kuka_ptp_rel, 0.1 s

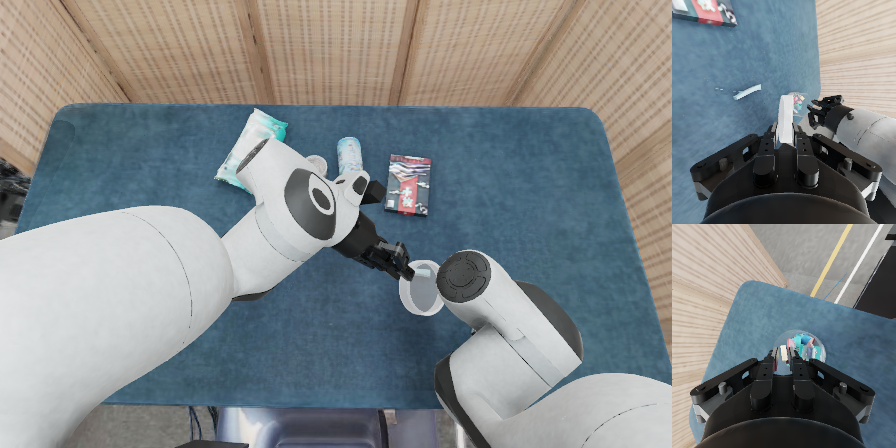R joints -50 -10 48 -162 -47 143 145, 337 -352 102, -5 -55 -84, -48 75 -46, 18. L joints -20 14 -8 -128 -65 126 -4, 416 -130 162, -26 -71 -65, -22 -61 76, 21. Camera 217 -28 848, 38 2 -93, 7 -100 1

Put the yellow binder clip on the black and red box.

R: PTP_REL {A1 -0.52, A2 1.18, A3 0.11, A4 0.39, A5 -1.73, A6 -0.21, A7 1.31}
R: GRIP(0.0)
L: GRIP(0.0)
